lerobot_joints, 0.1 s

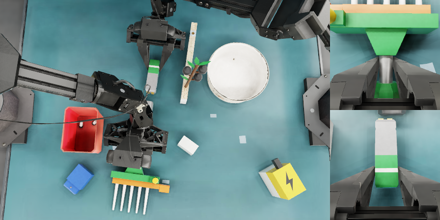R joints -29 54 -32 -137 -92 60, 124 39 34, -73 10 -68, 15 99 -1, 28. L joints -2 24 19 -38 58 118, -124 83 20, -52 8 -85, 13 99 2, 15. Camera -158 7 791, 20 0 -98, 1 -100 0
{"right_j1.pos": -29.1, "right_j2.pos": 53.6, "right_j3.pos": -32.3, "right_j4.pos": -136.6, "right_j5.pos": -91.6, "right_j6.pos": 59.8, "right_grip.pos": 44, "left_j1.pos": -2.1, "left_j2.pos": 23.6, "left_j3.pos": 18.6, "left_j4.pos": -38.2, "left_j5.pos": 57.7, "left_j6.pos": 118.1, "left_grip.pos": 24}

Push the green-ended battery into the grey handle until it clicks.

{"right_j1.pos": -28.5, "right_j2.pos": 53.9, "right_j3.pos": -33.4, "right_j4.pos": -135.4, "right_j5.pos": -90.7, "right_j6.pos": 59.7, "right_grip.pos": 23, "left_j1.pos": -2.1, "left_j2.pos": 23.6, "left_j3.pos": 18.6, "left_j4.pos": -38.2, "left_j5.pos": 57.7, "left_j6.pos": 118.1, "left_grip.pos": 0}
